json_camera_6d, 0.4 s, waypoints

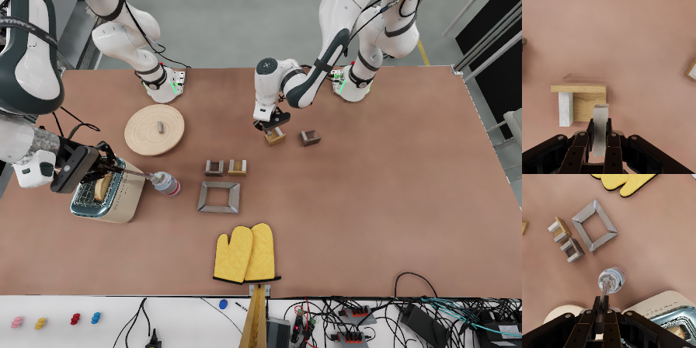R -448 -15 641, 26 24 94, -53 84 -7, 8. L 31 -211 979, 3 39 92, -88 44 -16, 17. Camera 931, -1 -35 -94
{"right": {"position": [-0.448, -0.015, 0.641], "rotation": [0.806, 0.484, -0.342, -0.534, 0.843, -0.065], "gripper": 0.008}, "left": {"position": [0.031, -0.211, 0.979], "rotation": [0.470, 0.807, -0.358, -0.882, 0.443, -0.159], "gripper": 0.017}}

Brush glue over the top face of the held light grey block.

{"right": {"position": [-0.448, -0.015, 0.641], "rotation": [0.806, 0.483, -0.342, -0.534, 0.843, -0.066], "gripper": 0.000}, "left": {"position": [0.033, -0.212, 0.979], "rotation": [0.469, 0.807, -0.359, -0.882, 0.444, -0.157], "gripper": 0.000}}
